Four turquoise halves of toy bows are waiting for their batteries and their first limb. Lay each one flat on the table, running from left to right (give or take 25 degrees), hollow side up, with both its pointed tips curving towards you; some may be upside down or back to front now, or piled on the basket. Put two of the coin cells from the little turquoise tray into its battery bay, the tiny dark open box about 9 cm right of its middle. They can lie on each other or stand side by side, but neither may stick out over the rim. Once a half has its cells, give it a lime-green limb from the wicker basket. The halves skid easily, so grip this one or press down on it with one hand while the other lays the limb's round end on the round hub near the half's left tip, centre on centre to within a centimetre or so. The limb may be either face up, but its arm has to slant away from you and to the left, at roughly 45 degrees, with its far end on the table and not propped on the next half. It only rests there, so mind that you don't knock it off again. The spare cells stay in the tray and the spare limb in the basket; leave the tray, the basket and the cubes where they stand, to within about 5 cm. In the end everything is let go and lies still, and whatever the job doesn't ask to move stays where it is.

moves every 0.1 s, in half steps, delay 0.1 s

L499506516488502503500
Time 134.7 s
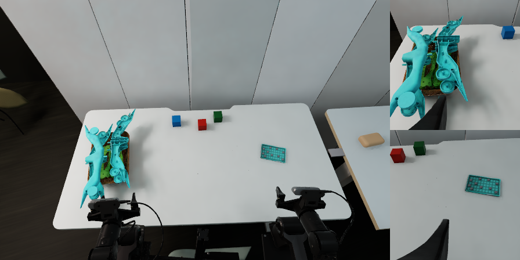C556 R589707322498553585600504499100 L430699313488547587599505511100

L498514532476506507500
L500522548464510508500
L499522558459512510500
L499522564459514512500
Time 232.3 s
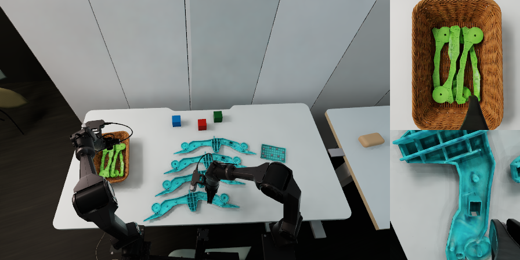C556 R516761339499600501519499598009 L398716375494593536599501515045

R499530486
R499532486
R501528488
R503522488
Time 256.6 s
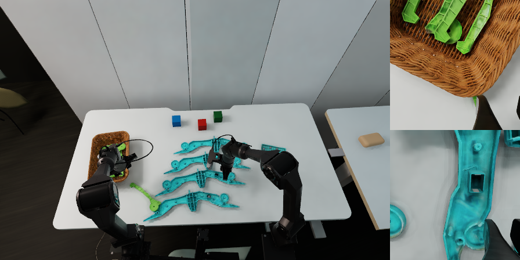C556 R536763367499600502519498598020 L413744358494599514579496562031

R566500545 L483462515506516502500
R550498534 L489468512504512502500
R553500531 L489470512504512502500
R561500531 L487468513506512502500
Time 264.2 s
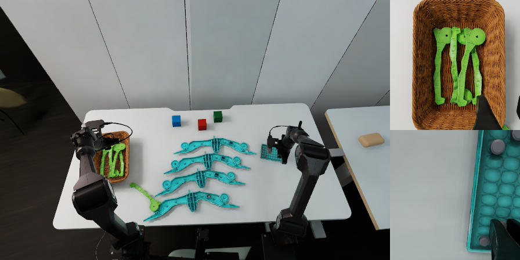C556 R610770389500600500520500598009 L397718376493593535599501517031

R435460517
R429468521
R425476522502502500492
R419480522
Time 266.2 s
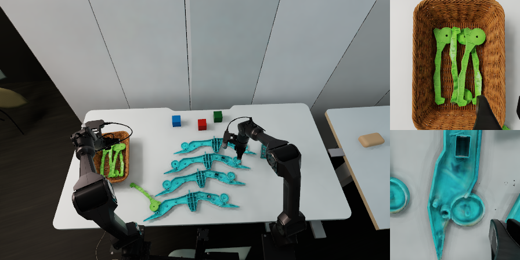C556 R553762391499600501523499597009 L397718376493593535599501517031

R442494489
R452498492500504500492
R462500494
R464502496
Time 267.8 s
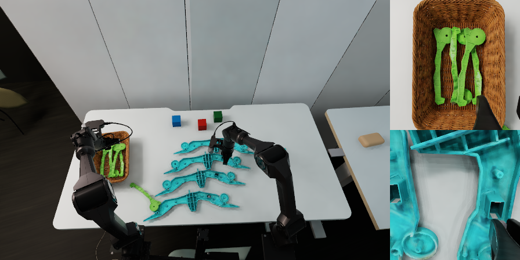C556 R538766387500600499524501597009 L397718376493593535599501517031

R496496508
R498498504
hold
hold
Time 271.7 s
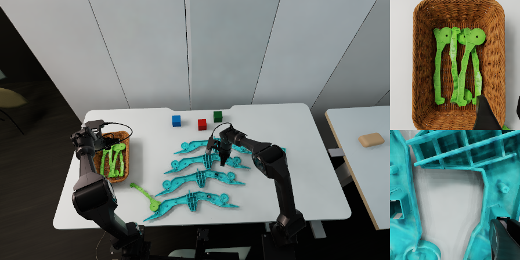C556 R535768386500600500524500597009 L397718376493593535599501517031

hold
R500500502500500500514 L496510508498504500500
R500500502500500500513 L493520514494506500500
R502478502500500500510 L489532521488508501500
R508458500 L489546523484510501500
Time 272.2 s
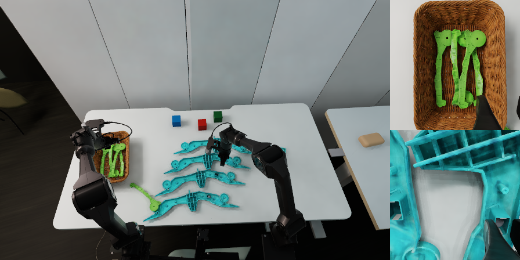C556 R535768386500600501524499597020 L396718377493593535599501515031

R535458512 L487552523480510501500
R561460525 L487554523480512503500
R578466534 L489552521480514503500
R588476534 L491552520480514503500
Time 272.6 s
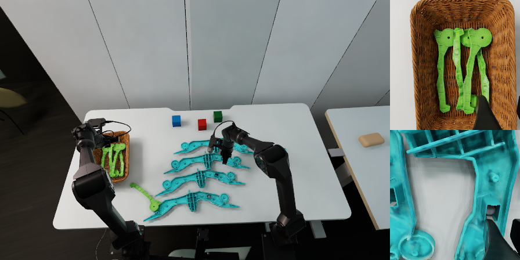C556 R537766388500600500524499597020 L393724381495595529599502512031

R589480530 L493552518480514503500
R589484526 L493552518482512503500
R567486517 L495542512484510503500
R567486513 L495544512484510503500
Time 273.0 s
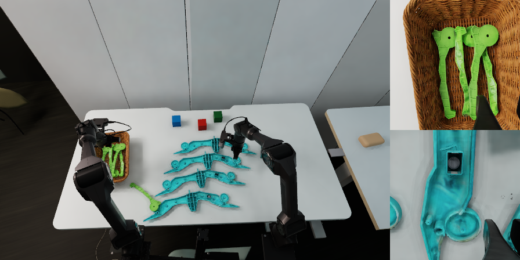C556 R553765394501600501525499597020 L391732385495598521600504506031

R574486512 L495548514484512503500
R583488514498500502500 L493554516482512503500
R568486509 L496546510484510501500
R570486507 L498542506486508501500
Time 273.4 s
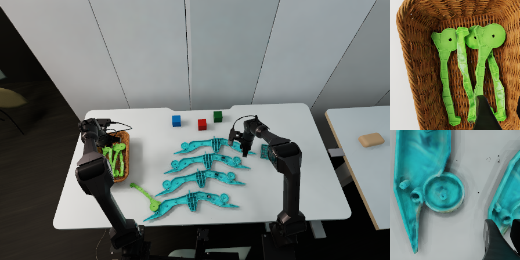C556 R565766397501600500525500597020 L390738388495599515600505501031

R574486508 L500540504488508501500
R582488508 L500542504488508501500
R568486505 L500536502488508501500
R570486503 L502536502488506501500
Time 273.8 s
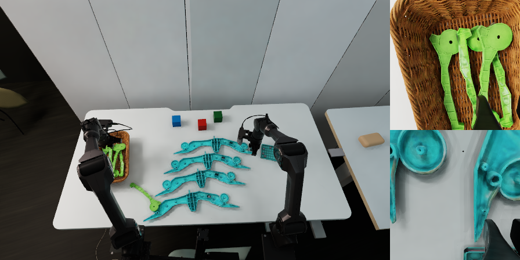C556 R577766399501600500525500597020 L389743389495599511600505499031

R574486502 L502538502490506502500
R582488500502500502500 L502542502490506502500
R568488499 L502536500490506502500
R568488495 L502534500492504502500
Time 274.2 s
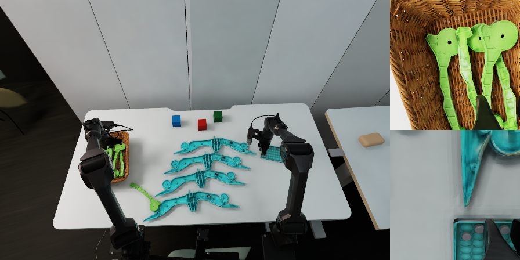C556 R589767399501600499525501597020 L389747390496600507600504497031

R573488489 L502534500492504502500
R585488488 L502538500494504500500
R569488489 L504534498494502500500
R563488489500500500500 L502532500494502502500
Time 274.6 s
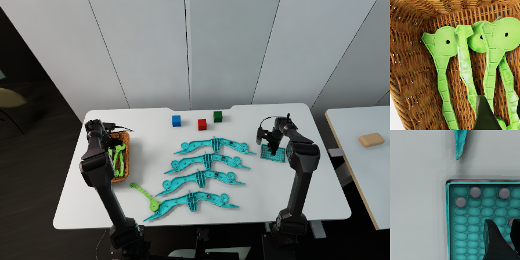C556 R601767398500600499525501597020 L389751390496600504600504496031

R555488491 L502528500
R553486491 L502528502
R550488492 L502526502
R542488494 L502524502
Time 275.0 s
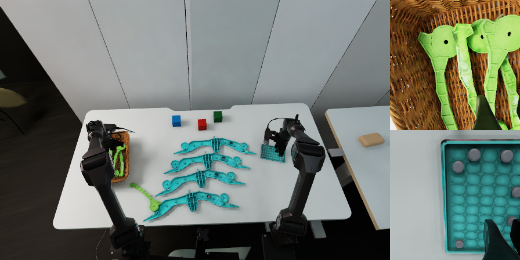C556 R609767397501600499526501597020 L389754390497600503600504496031

R528486497 L502522498
R524488499 L504524496496502500500
R522488499 L504526496
R522488499 L504528496
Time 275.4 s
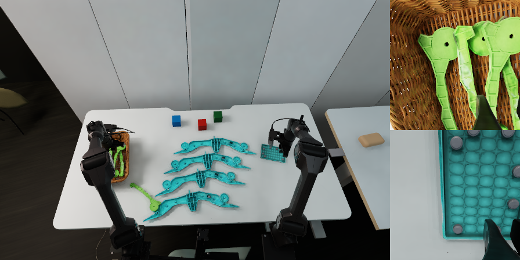C556 R614767396501600499525501597020 L389755390496600504600504496031

R522490497 L502528496
R520490497 L504526496496500500500
R518490497 L504526496
R512490499 L504522496
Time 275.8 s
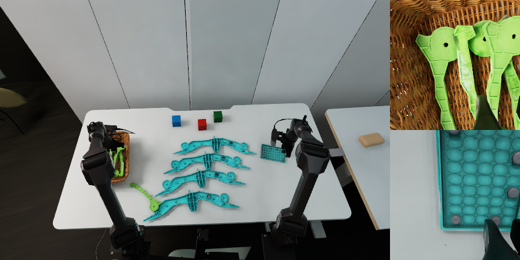C556 R617767396501600499525500597020 L389757390497600503600504496031

R508490498 L504520498
R504490498 L504518498
R502490498 L504516496
R502490498 L502514498
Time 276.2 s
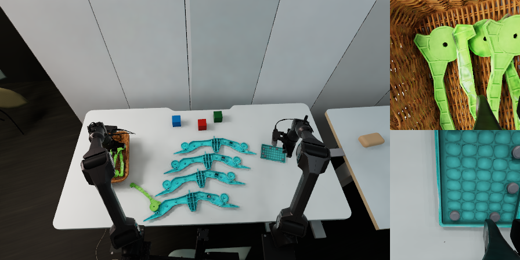C556 R618767396501600500525500597020 L389758390497600503600503496031

R502490498 L502514498
R502490498 L502512498
R502492498 L502508498
R500492500 L502504498
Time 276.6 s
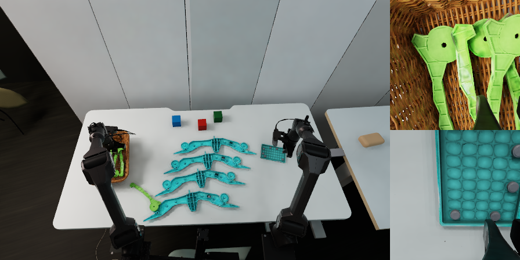C556 R618767396500600499525501597020 L389759390497600502600503496031

R500492500
R500494502
R500494502
hold
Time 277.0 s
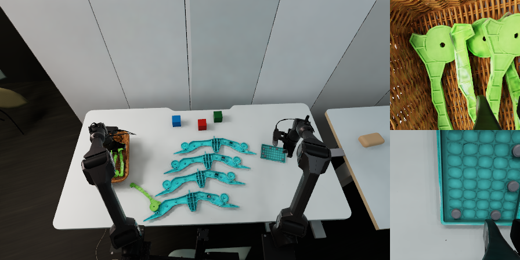C556 R618766395500600499525501597020 L389759390497600502600503495031

hold
hold
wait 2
R498512502 L500512500
R496524502502498500500 L502524500498498500500
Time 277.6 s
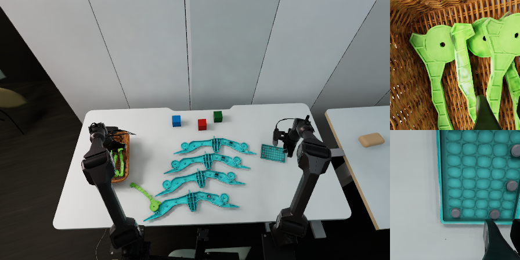C556 R618766396500600499525501597020 L389760390497600502600503495031

R496522502 L502522500
R494528500 L502522500
R494534498 L500520500
R492536496 L500518500
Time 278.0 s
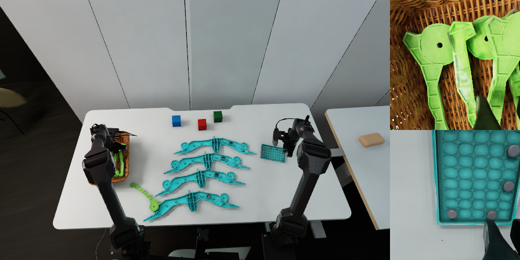C556 R618766397500600501525499597020 L389763389497600501600503496031

R492538494 L500518500
R492538492 L500518500
R492532492 L500512500
R492528492 L500514500
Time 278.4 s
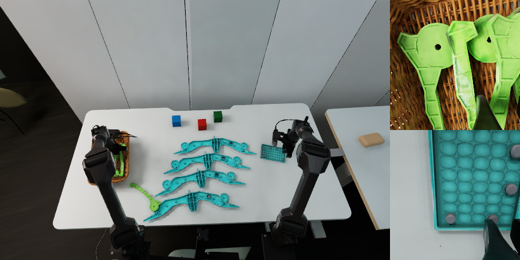C556 R618769397500600501525499597020 L389766389497600501600503496031

R492524492 L498514502
R494522492 L498512502
R494522492 L500506502
R492522492
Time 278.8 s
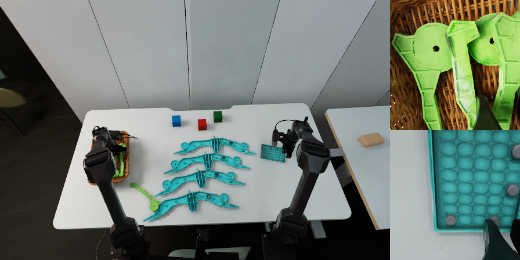C556 R618769397500600501525499597020 L389768389497600501600503496031

R494518494
R496510496
R498504498
hold
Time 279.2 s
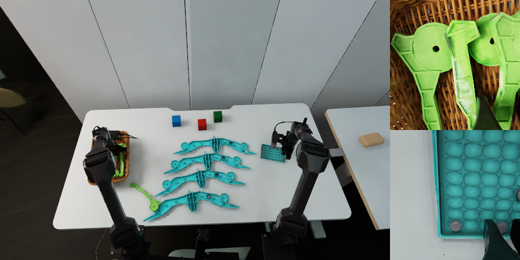C556 R618772396500600500525500597020 L389768389497600501600503496031

hold
hold
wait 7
R500500500500498500479 L498500500500498500469
R500500502500498500479 L500500500500498500469
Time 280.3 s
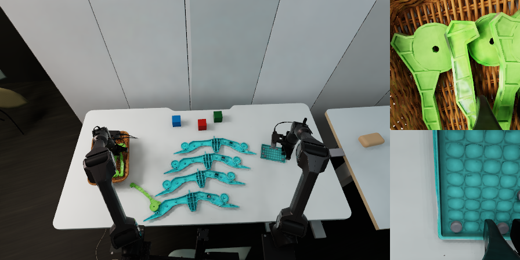C556 R618772395500600500525500597014 L389768389497600501600503496024

R500500502500498500492 L500500500500498500482
R500500500500500500492 L500500500500500500486
R500500500500500500492 L500500500500500500486
L500500500500500500486
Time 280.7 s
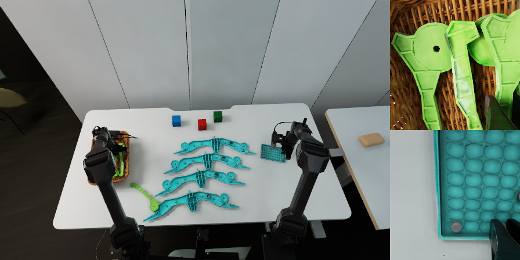C556 R618772395500600500524500597009 L389768389497600501600503497015

R500480500 L500478496
R500458500 L500456494
R472450505 L502432490
R443448511 L503412488
R437456515 L501418486
R437470513 L519430489498514500490
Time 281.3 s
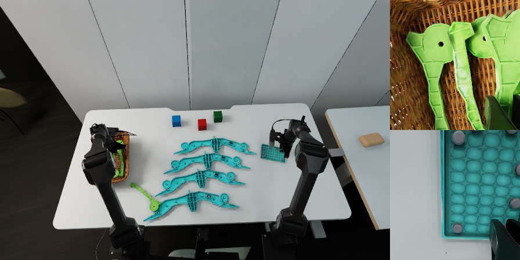C556 R612767396500600500522500597009 L390760389496600502600504497015

R441480509 L536442492496528500490
R441484509 L552460497496542500490
R440484507 L564474501496550500490
R440486505 L566486501496554500490
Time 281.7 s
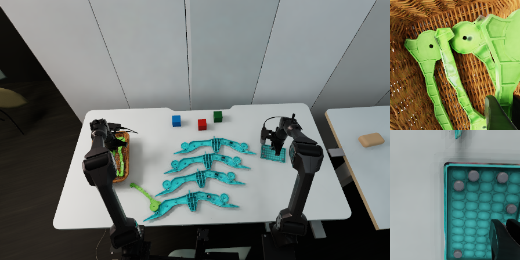C556 R601766398499600500523500597009 L394752390496600502599504484015

R440486503 L566492497494554500490
R440486501 L566494495494552500490
R440486499500504498492 L566492495494552500490
R442486497 L566492493496552500490
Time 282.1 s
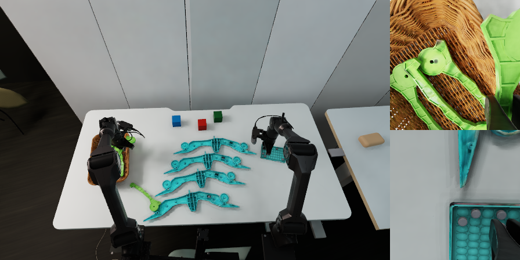C556 R592765399499600500523500597009 L404751391497600502591504460015

R442486495 L565492491496554502490
R442486493 L565492489496554502490
R440486493 L563492491496552502490
R442486491 L561492491496552500490
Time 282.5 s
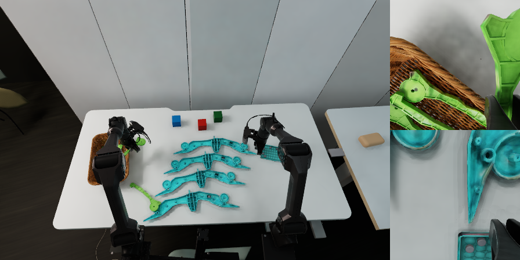C556 R579765399499600500524500597009 L415751391497600502574503433015

R442486489 L561494491496552500490
R443486487 L558496493496554500490
R443486487 L556498493496554500490
R443486485500504498492 L552502495496554500490
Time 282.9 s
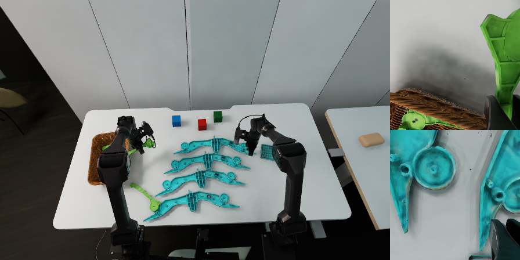C556 R568764397499600500524500597009 L425750392498600502552503415015

R445486485 L548504494496552502490
R445486483 L546508494496552502490
R445486483 L546512496496552502490
R445486481 L544516498496554500490
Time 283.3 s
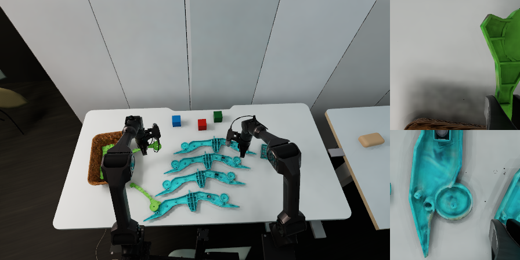C556 R559764395499600500524501597009 L432751392498600502530503405015

R445486481 L544516500496554500490
R447486481 L542514500496554500490
R449486482 L544514500498552502490
R451488484 L544514498498552502490
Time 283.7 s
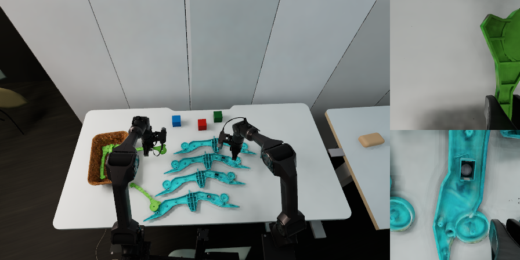C556 R548764391499600499524501597009 L440753392499600501498501400015

R453488486 L546514498498554500490
R460492490 L544514498498554500490
R468496492 L544514498498554500490
R474500495502504500492 L544516498498552500490
